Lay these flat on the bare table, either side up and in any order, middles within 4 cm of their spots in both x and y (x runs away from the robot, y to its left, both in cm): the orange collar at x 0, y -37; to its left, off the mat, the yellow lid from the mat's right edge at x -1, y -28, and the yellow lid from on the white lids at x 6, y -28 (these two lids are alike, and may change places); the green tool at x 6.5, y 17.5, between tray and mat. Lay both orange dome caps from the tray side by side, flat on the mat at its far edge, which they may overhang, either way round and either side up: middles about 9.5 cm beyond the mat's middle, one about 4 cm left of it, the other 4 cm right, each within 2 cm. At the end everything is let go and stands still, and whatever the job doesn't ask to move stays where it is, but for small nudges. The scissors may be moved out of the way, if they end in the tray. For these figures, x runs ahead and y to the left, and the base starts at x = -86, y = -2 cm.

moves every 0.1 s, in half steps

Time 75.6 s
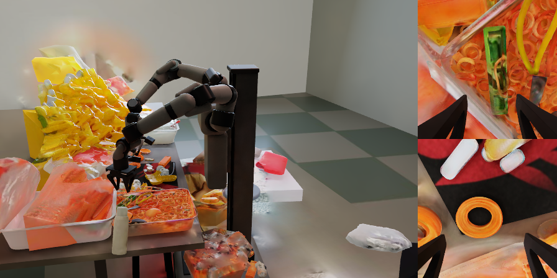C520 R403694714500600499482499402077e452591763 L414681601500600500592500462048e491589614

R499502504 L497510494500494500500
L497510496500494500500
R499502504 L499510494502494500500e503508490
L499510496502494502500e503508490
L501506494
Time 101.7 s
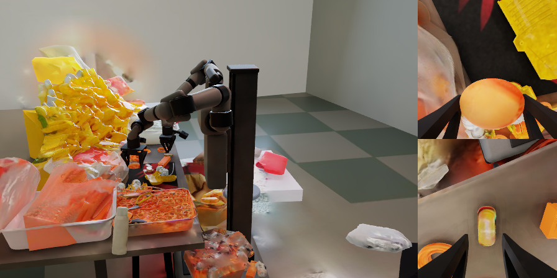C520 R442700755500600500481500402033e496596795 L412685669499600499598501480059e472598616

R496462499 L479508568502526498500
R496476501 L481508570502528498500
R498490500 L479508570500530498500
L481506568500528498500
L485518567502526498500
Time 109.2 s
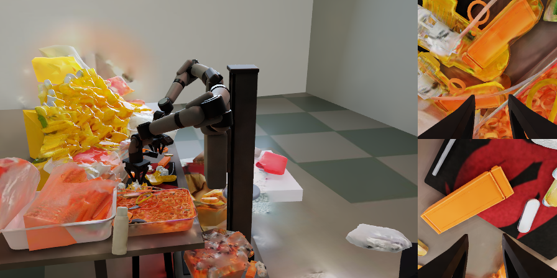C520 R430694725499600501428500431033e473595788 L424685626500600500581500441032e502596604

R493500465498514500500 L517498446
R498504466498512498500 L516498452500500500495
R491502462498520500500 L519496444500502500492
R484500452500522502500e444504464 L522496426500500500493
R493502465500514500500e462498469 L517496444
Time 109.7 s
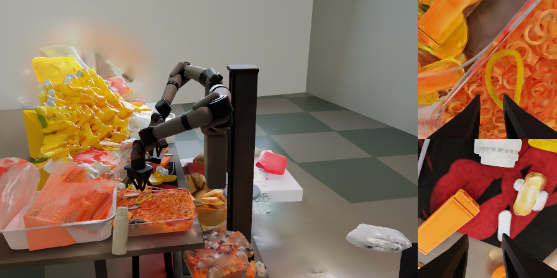C520 R429694716501600500418501443033e463597783 L429686611501600500581499441023e507596603

R487500464500516502500 L511494461
R481498463500520502500 L508492469
R485502462500518502500 L507492465
R494506469500514500500 L506494469
R495504479500510500500 L503494480
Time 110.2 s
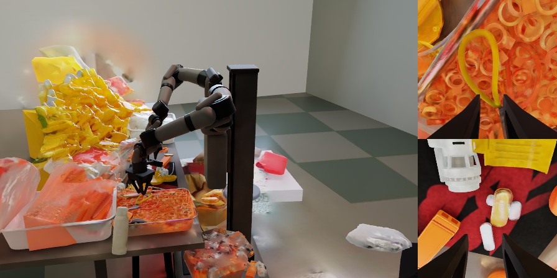C520 R426693708500600500411500455033e454600777 L431685604501600500581499441023e509596603

R492502483500508500500 L499494490
R494502485500510500500e484498482 L499494496
R492502485500508502500e486498480 L498494498
R491498489500506502500 L498494498
R493500491500506502500 L498494498
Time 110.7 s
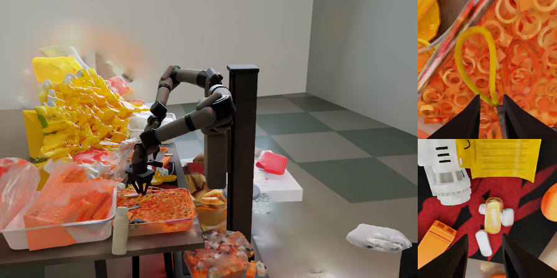C520 R425693705500600500408500461033e451601774 L432685603501600500581499441023e509596603

R491500489500506502500 L498494498
R495502489500506500500 L498496498
R495502491
R495502495
R496502497
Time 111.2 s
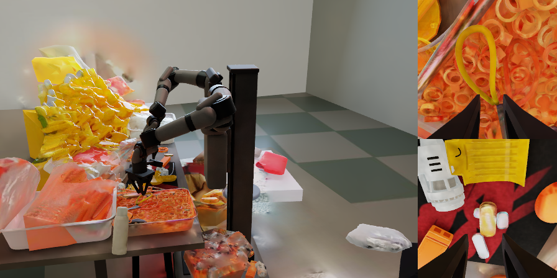C520 R424693703501600499407500464033e449602772 L431685603501600500581500441023e509596603

hold
hold
hold
hold
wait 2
R500504502 L500502500500502500500
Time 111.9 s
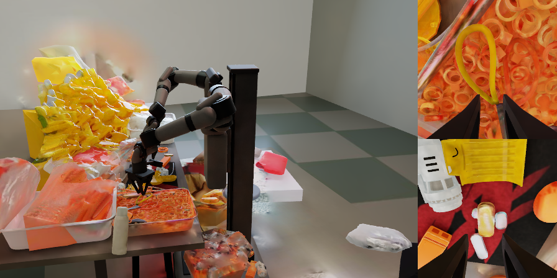C520 R424694703500600499407500464033e449602772 L431685603500600500581500441023e509596603

R500508502 L502506500
R500510502 L502508502
R500510502 L502510502
R500508502 L502508502
R501510504 L502508502
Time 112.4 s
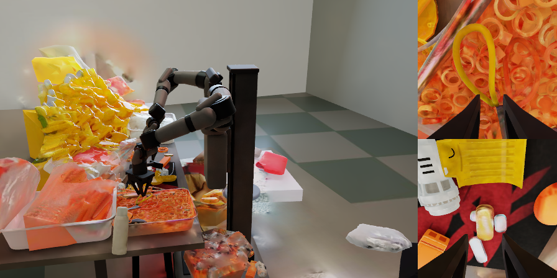C520 R423695703500600499406500465033e448603772 L431686603500600500580500440023e509597603

R502510502502498500500 L500508502
R502512502 L502512502500500500500
R500512502 L504514503
R497514506 L504514503500502500500
R499514506502496502500 L504514503
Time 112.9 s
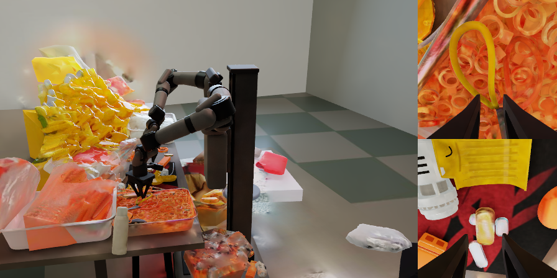C520 R423698703500600500407500464033e447605771 L431688602499600500580501440023e509597603

R499508504 L503510504
R502508500 L505512505
R500510498 L503512504
R500512500 L503514504
R500512502 L501514506
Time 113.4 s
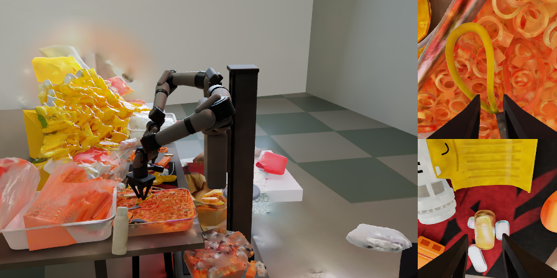C520 R423700703499600500407499464033e446606771 L431690602498600500580501440023e508598603

R500512502 L501514504
R502512502 L503514504
R502512502 L504514503
R502512502 L504514503
R500510502 L501512504
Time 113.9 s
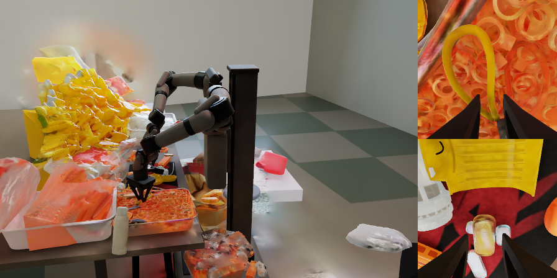C520 R423702703499600500407499464033e445607771 L431692602499600500580501439023e508598602

R502508502 L501510504
R500504502500498500493 L502508502498500498493
R500504502500498500493 L504506503498500498493
R500502502500498500486 L504504503500500498488
R502502502500500500486 L504504503500500498490
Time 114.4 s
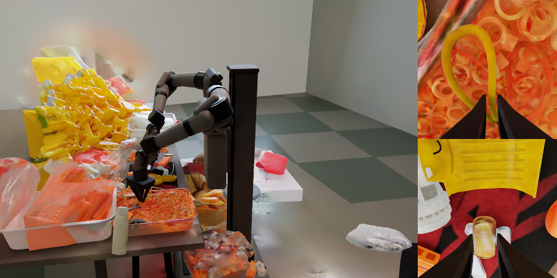C520 R423703703499600500407499463021e445608771 L431693603499600500580501440010e507598602

R504502503500500500487 L504504503500500498493
R502502502500498500488 L504504503500500498494
R502502502500498500493 L504504503500500498495
R504502503502500498493 L504504503500500498495
R504502503502500498493 L504504503
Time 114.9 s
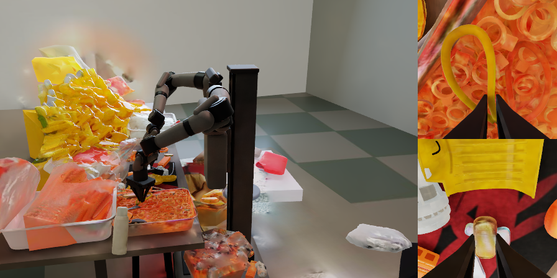C520 R423703703499600500407499463020e445608771 L431693602499600500580501440009e507598602

R504502501 L504504503
L504504503
L503504504
L504504503
L504504503
L504504503
R504500503 L504504503
L504504503
L503504504
L504504503
L504504503
R504500503 L504504503
L504504503
L504504503
L504504503
R502488502 L504492503
R502476502 L503480504
R498462498 L504464503
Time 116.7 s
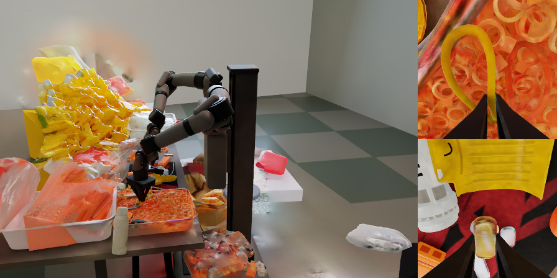C520 R424702704501600501407501463020e446607771 L432692603500600500579500439009e507598602

R490450497 L500452502
R489452494 L500454500
R489456494 L496456501
R491472495 L497472504
R493482493 L496484503
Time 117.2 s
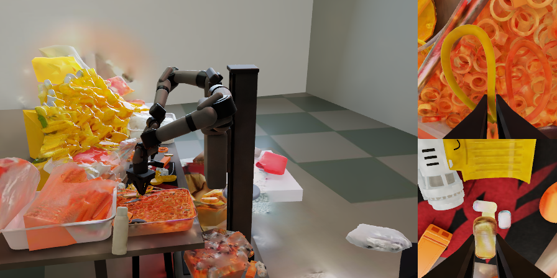C520 R424695704500600502407501463020e448602772 L432685603500600500580500440009e510596603

R493488493 L497490504
R493488493 L497490504
R493488493 L497490504
R493488493 L497490504
R495490495 L497490504
R499494496 L498492502
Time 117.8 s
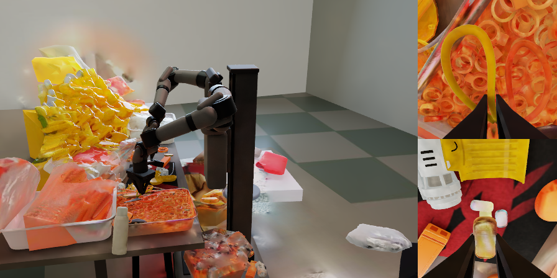C520 R423694704500600501407500463020e449602772 L432684603500600500580500439009e511596603

R498496498 L500494500
hold
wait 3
R498502528 L527500497
R500504559 L554502491
R499504554 L546502488
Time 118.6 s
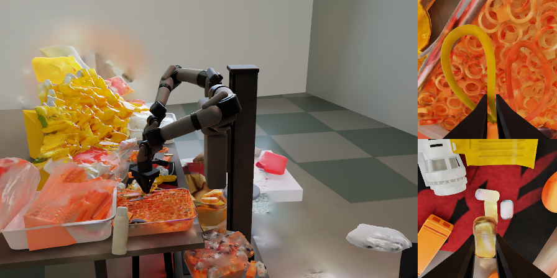C520 R423694710500600500407500463020e453600776 L438684602500600500580500439009e515595604

R499504554 L538506487
R500504559 L537508495
R503508583500504500490 L549510494
R499504554 L534508490
R499502550 L515506494
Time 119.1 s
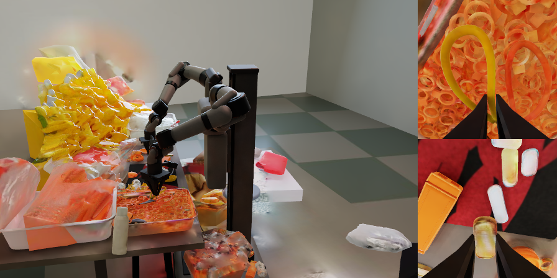C520 R423695723499600499407499464020e464597784 L446685600500600500580500440009e523595606

R502504559 L506510499498500502492
R503508583 L508514499
R498504560 L510516499
R498504558 L510516497500498498514
R501508567 L508516497
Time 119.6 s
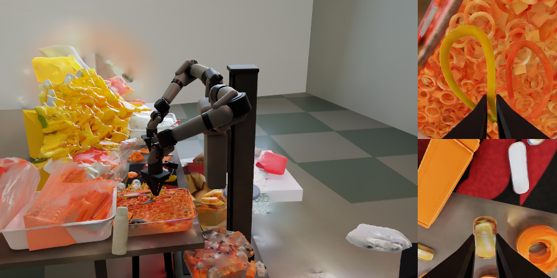C520 R424697736499600498407498462020e474596789 L446685601499600499580501439014e523595606

R501512583 L508518499
R499518568 L502512498
R500526546502504500490 L504510499
R503530525 L504508499
R502530512 L504508499
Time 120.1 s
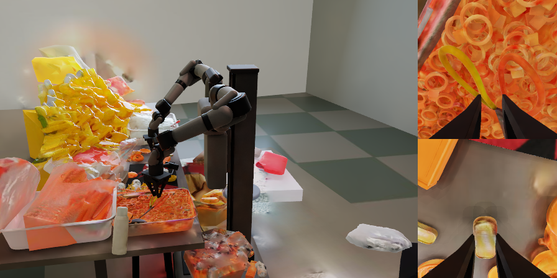C520 R423701748499600499406499465020e480596792 L447686601499600499580500440020e523595606

R501524504 L502496498
R501520504 L501484496
R504514503500498500514 L486476486500510498508
R502510502500498500509 L467470471500518500508
R499506504502500500513 L449486461500526500518
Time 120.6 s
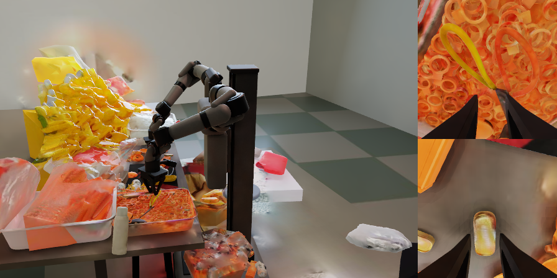C520 R424704748499600499406499465029e478597792 L443681596499600499575501433030e520595605

R500506502502500500506 L444506462500534498514
R500504502502498500505 L459516472500524498509
R500498502 L459514476500524498515
R499492504 L452512467502532498514
R499492504 L456510468500524500509
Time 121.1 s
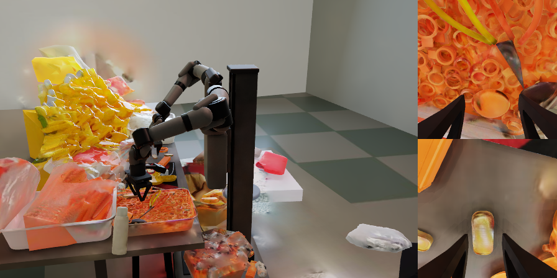C520 R423703748499600499406498465033e479597792 L431681587498600498557500418053e503598602

R502470502 L458516478502526498514
R504450503 L454516470503532496514
R500454502 L455512472502522498509
R497448504 L471520488503518496510
R502436500 L476520485503518496509
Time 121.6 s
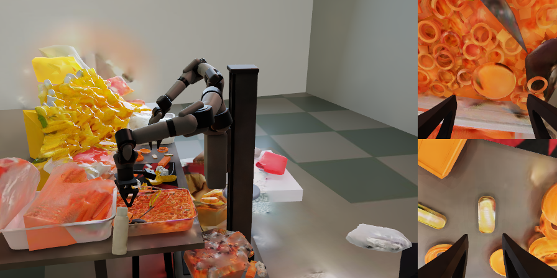C520 R424693749500600500407500464033e485594792 L421682580498600499538499408072e490605601

R498438498 L476512483502514498505
R498446502 L492516497503506496500
R504454501 L503516504
R500454500 L502508502
R498462500 L502506502
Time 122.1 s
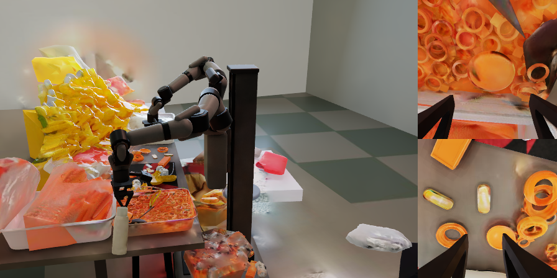C520 R423681749498600500407499464033e493592793 L419682578498600499534500406074e487608600

R502480500 L502506502
R502482498 L501506504
R504482499 L501506504
R502480498 L502508502
R500484500 L502508502e493490509
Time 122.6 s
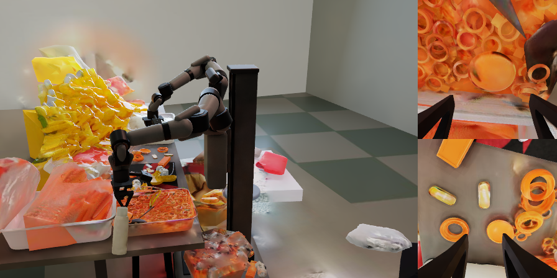C520 R424676749498600500407499464033e496591793 L419683578499600500534500406074e486608600

R502488500 L502508500e493488509
R502488500 L496500501
R502488500 L492494503
R500488498 L496500501
R502492498 L498504502
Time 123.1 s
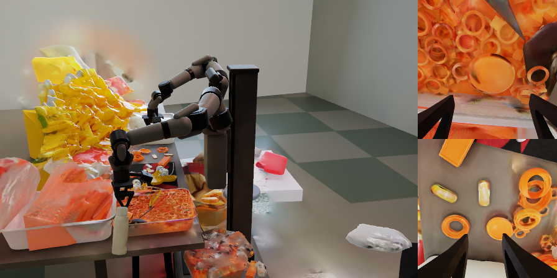C520 R423674749498600500407498464033e497591793 L419683578499600499534500406074e486607601

R502496500 L500506502
L500506502
L500504500
L500506500
L500504502
L500504502
L500506502
L500506500
L500504502
L500504502
L500504502
L500506502
L500506500
L500506502
L500504502
L500504502
L500506500
L500506500
L500504502
L500504502
L500504502
L500506500
L500506502
L500504500
L500504500
L502508500
L504512501
L504510501
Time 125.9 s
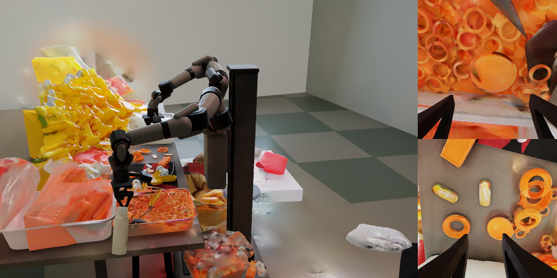C520 R424674749499600500407499464033e497591793 L418683579498600500534500406074e486607601

L508514503
L508516501
L510516499
L510516499
L508516501
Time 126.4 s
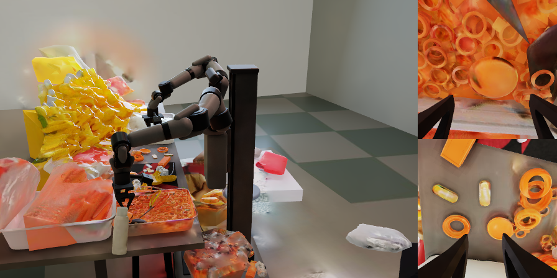C520 R424674749499600500407499464033e497591793 L419685579499600499534500406074e487607601

L508516501
L508518501e495496505
L508516499e495494507
L503510496
L490502503
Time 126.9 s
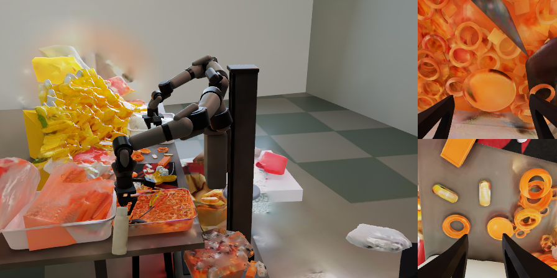C520 R424674749499600500407499464033e497591793 L421689579500600500535500406074e487607601

L496510503
L498514502
L500510502
L502514502
L500514502
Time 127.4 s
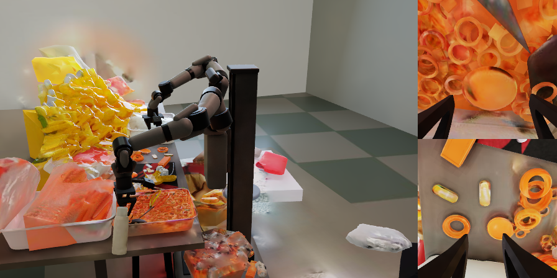C520 R424674749499600500407499464033e497591793 L421690578499600499535500406074e486607601

L502518502
L499518504
L499516504
L501518504
L502518502
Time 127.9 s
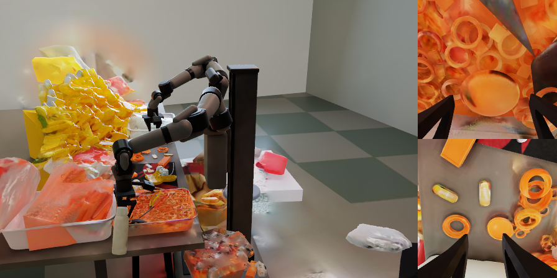C520 R424674749499600500407499464033e497591793 L420692578499600499535500406074e486608601

L502514502e491498507
L502514502e491498507
L498510502
L494506501
L496508499
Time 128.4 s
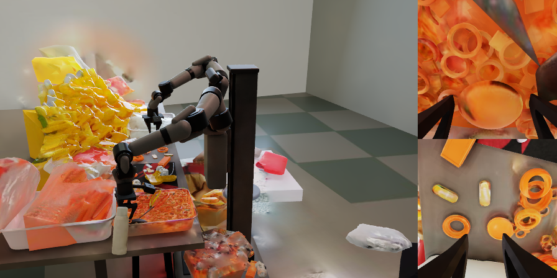C520 R424674749499600500407499464033e497591793 L421695579500600499535500406074e485608602

L498510500
L498512502
L500512502
L500512502
L500512502
L500500500
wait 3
L500502500500500500495
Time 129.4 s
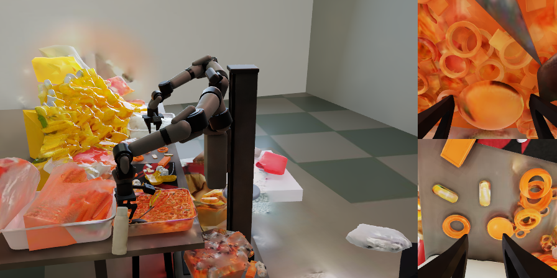C520 R424674749499600500407499464033e497591793 L421696579499600500534500406074e485609602

L500502500500500500495
L500502500500500500492
L502502500500500500492
L502502500500500500492
L500500498500500500492
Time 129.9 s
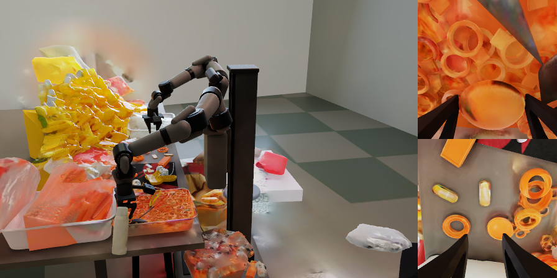C520 R424674749499600500407499464033e497591793 L421696579499600500534500406064e485609602

L500500500500500500495
L502502498500500500495
L502484498500500500506
L500468500
L500446500
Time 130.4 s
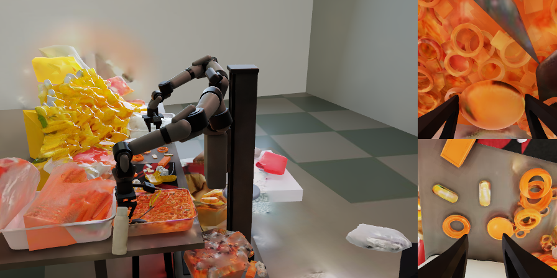C520 R424674749499600500407499464033e497591793 L421693579500600500533500406064e485608602

L498430500
L499436494
L499448494
L501472496
L501488496
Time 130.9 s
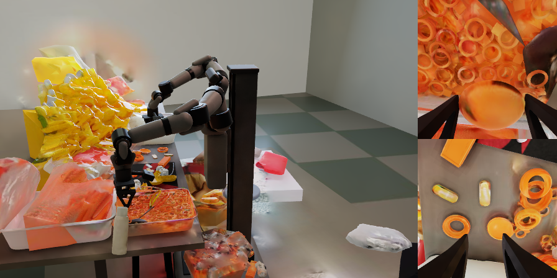C520 R424674749499600500407499464033e497591793 L421682579499600500534501406064e487603603

L502496498
hold
hold
L503498496
L503498496
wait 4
L499500526498494500500
L493502556498488500500
L486500573500486500500
L477494580500488502500
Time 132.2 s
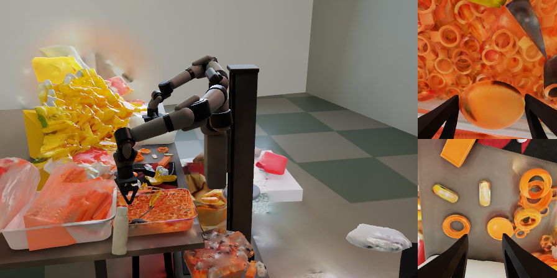C520 R424674749499600500407499464033e497591793 L420683589500600500543500410064e488599605

L481496580500488502500
L489498553500492502500
L489498551500492500500
L490504561498488500500
L489506581500488500500
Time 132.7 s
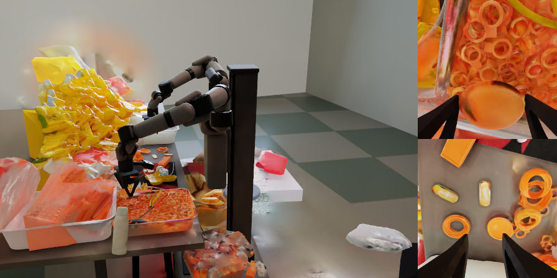C520 R424674749499600500407499464033e497591793 L418683604500600500553500415064e490596608

L491500555500494500500
L494500548500492500500
L492504559498486500500
L493506580500486498500
L493500552500494500500
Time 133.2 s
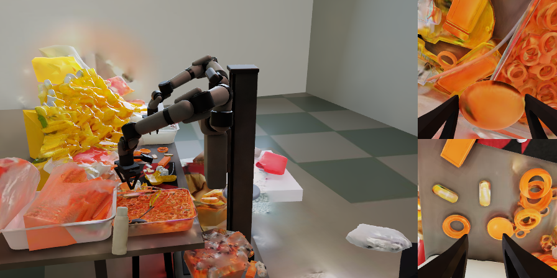C520 R424674749499600500407499464033e497591793 L415683619499600500561501420064e490594609

L495502550500492500500
L496506560498486498500
L496506578500486498500
L495502554
L497504550500494498500
